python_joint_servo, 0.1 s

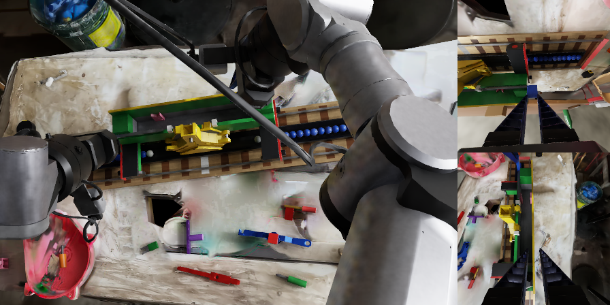R joints -64 -29 47 -40 87 -70 2, 458 -77 124, -7 57 -82, 99 13 1, 25. L joints -60 53 -87 -118 -160 -75 -15, 379 171 126, 48 8 -87, -13 99 1, 23. Camera 142 -205 855, 26 17 -95, 3 -99 -17
right.servo_j([-1.112, -0.506, 0.829, -0.701, 1.515, -1.216, 0.038])
right.gripper.move(0.025)
left.servo_j([-1.039, 0.932, -1.517, -2.061, -2.792, -1.307, -0.267])
left.gripper.move(0.023)

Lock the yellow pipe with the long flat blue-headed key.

right.servo_j([-1.109, -0.498, 0.830, -0.691, 1.517, -1.204, 0.037])
right.gripper.move(0.000)
left.servo_j([-1.039, 0.929, -1.517, -2.062, -2.792, -1.309, -0.267])
left.gripper.move(0.000)
